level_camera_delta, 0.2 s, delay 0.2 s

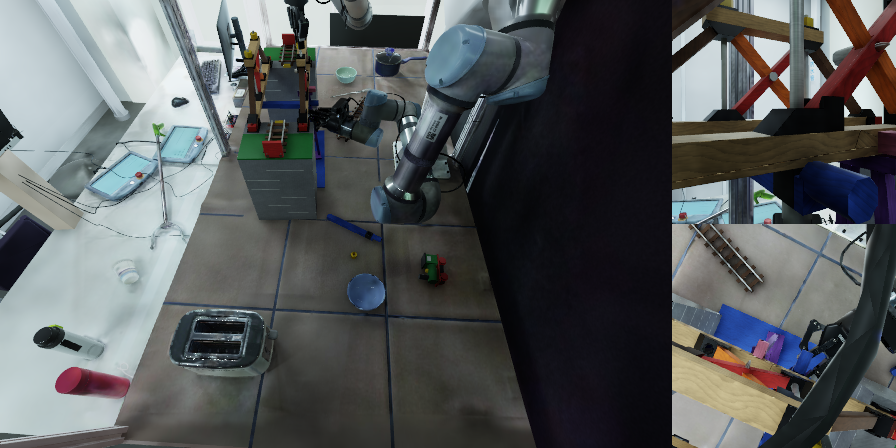R -116 450 1047, 0 100 0, 42 0 -91, 24. L -110 711 1043, -88 -1 48, 48 0 88, 20. Camera 1019, 1 82 57, 100 -1 0

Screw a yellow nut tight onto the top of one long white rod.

R500509501500500500476 L500500500500500500481
